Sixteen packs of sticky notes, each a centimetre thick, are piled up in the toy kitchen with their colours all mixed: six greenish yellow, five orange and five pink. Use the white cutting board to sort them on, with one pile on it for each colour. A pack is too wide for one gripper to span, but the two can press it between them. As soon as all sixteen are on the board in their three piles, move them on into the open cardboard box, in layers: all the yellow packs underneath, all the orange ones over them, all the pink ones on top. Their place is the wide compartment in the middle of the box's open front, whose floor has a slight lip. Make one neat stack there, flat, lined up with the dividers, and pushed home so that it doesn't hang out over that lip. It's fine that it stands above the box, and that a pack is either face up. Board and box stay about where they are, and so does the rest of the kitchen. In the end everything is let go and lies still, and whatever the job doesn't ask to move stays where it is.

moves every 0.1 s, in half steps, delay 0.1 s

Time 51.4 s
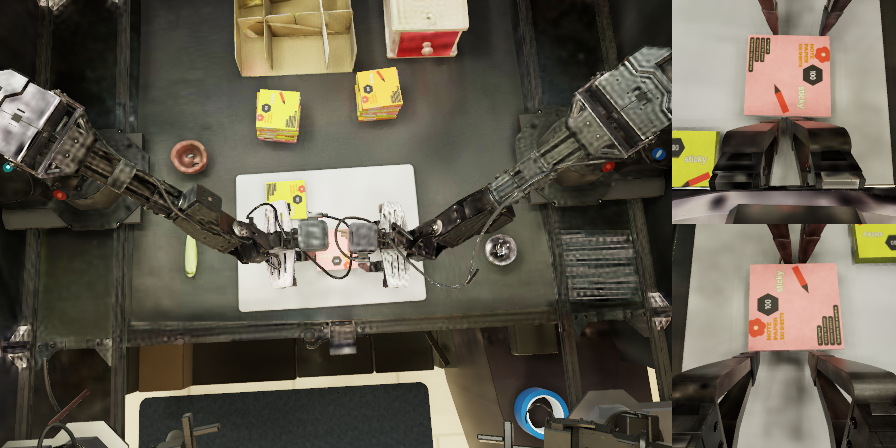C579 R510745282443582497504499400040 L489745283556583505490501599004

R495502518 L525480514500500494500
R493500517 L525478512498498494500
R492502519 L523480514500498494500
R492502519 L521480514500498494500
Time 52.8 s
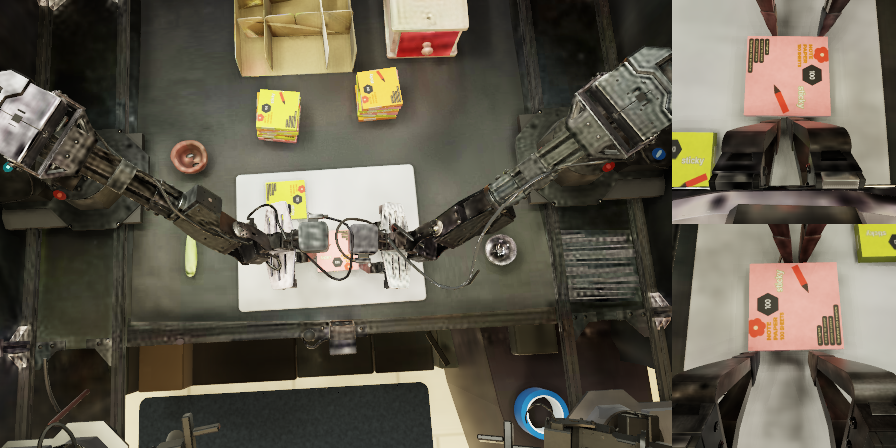C579 R510745281443582497504499400040 L489745282556583505490501599004

R481508509 L513508517
R477502506 L509508515
R477496508 L509504513
R479492508 L509500515
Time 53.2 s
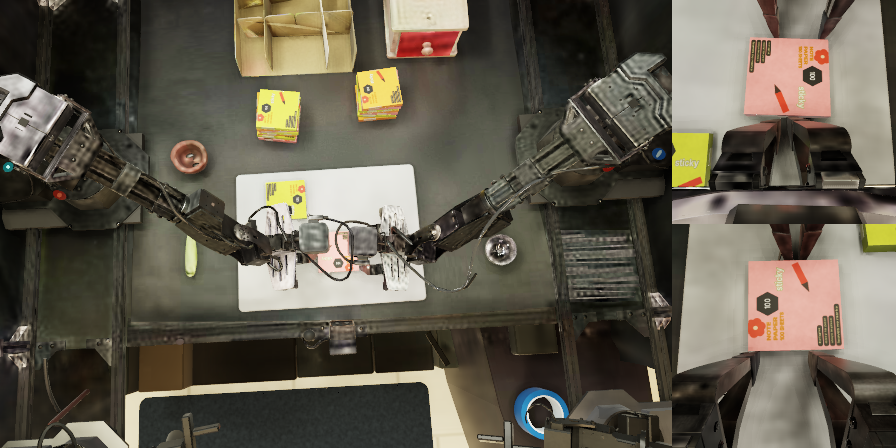C579 R510748281444583498503500400040 L489747282556582505490501599004

R485494507502500504500 L501502514504502500500
R498500502502496502500 L493506507
R510498505 L486502505504502500500
R524498506502496500500 L482494505
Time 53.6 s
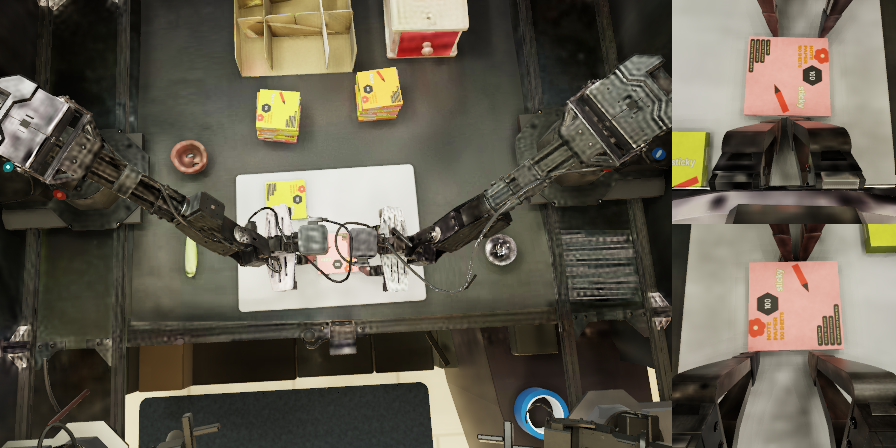C579 R510748281444583498503499400040 L489748282557582505490501600004

R531494513 L475486506
R535490511 L469480506
R522480506 L482470503500502498500
R506474504502500502500 L496468502
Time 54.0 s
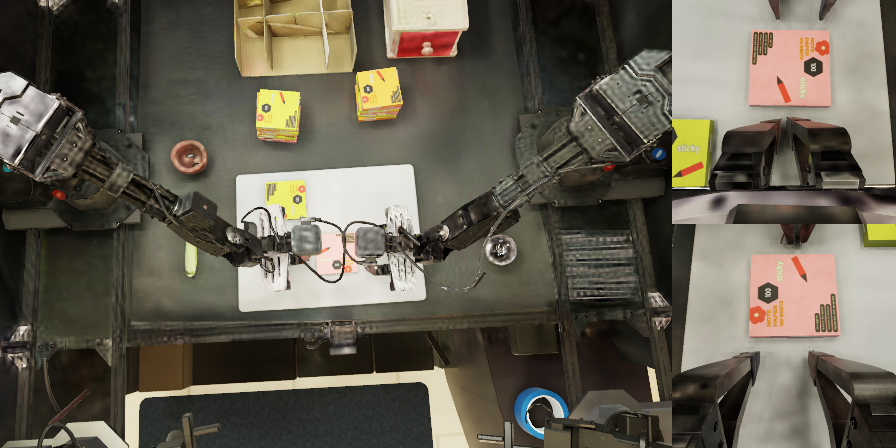C579 R514746281443582497504499400040 L486746282556582505490501600004

R502472522 L486466523
R499468540502502500500 L473464540502504502500
R486458573 L458456575502504502500
R476456602502508500500 L452452604500504502500
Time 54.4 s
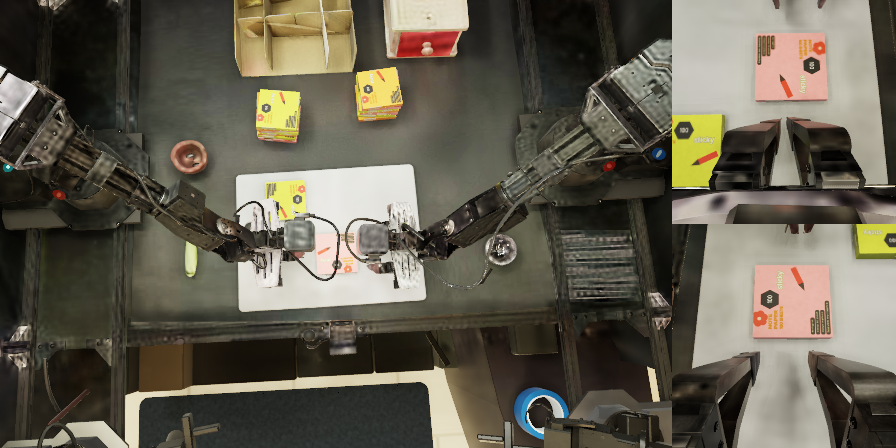C579 R513742282443582496506500400040 L483741284556583503494500600004

R458446629500512502500 L440452630500502502500
R451442639498512504500 L430454643498502504500
R446450648498514506500 L422464652498502506500
R444454650497514508500 L417474656496500506500
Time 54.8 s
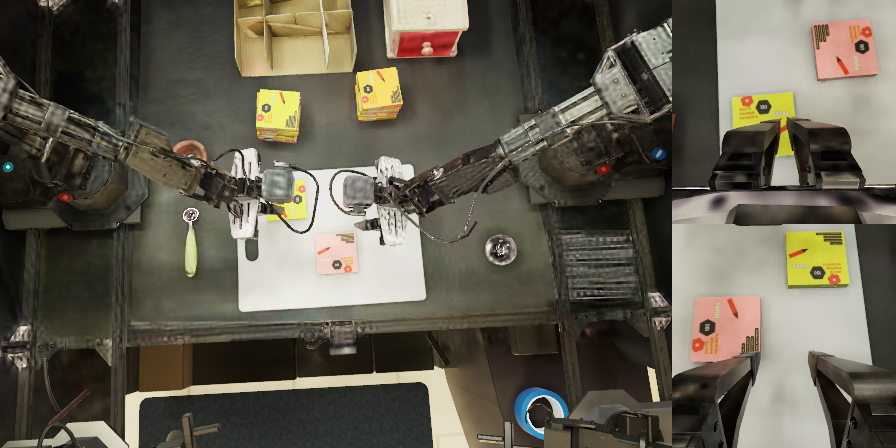C579 R506733302442582499503501400040 L473732305554584501501499600004

R446478650498514506500 L418490652493498507500
R450494645498514504500 L418500644491498507500
R455510633496514502500 L426512627492498505500
R460518619496512502500 L435520613490498505500
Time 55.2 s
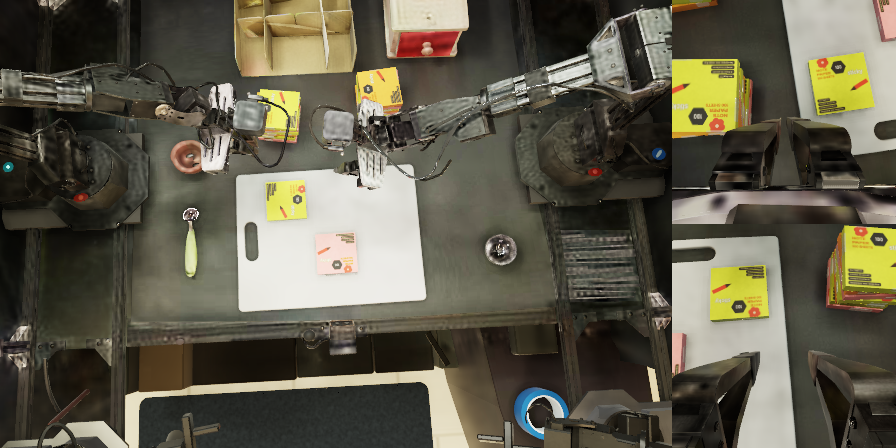C579 R496730329440580502497501400040 L459729334551586497506500600004

R468518598496510502500 L450520594492498503500
R471518584498510504500 L461520581494500502500
R481518561498508502500 L475516560
R486518547500506502500 L483514543
